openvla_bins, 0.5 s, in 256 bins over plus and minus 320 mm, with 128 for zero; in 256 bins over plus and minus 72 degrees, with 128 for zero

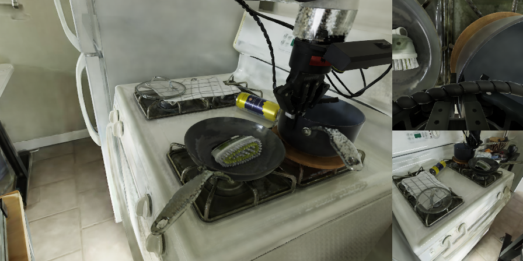R 205 -18 493, -4 84 54, 90 -20 39, 6. Camera 354, 4 -85 -53

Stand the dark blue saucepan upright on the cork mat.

128 128 128 128 128 128 0
